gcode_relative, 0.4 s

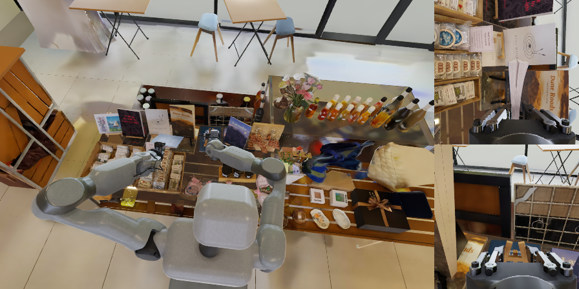R 756 81 146, 80 17 -58, 21 -98 0, 37. L 506 308 319, 74 0 -67, 67 0 74, 19. Camera -127 -16 1395, 53 3 -85, 10 -99 3

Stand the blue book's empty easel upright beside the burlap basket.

T1 G91 G1 X-8.5 Y1.5 Z19.1 A-0.1 B0.3 C0.3 S0.0
T2 G91 G1 X0.0 Y0.0 Z0.0 A0.0 B0.0 C0.0 S0.0
